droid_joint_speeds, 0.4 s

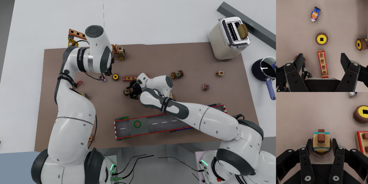R joints 28 39 19 -92 50 155 -88, 541 194 38, 4 70 -72, 100 -5 1, 47. L joints -21 23 8 -83 -3 106 -89, 665 285 177, 0 0 -100, 98 -19 0, 77. Camera 324 140 934, 23 -2 -97, -5 -100 1

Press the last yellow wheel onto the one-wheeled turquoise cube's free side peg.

[0.01, -0.06, -0.03, -0.02, -0.02, -0.04, 0.08, 0.45, 0.09, -0.02, -0.03, -0.05, -0.15, 0.04, 0.10, 0.11]
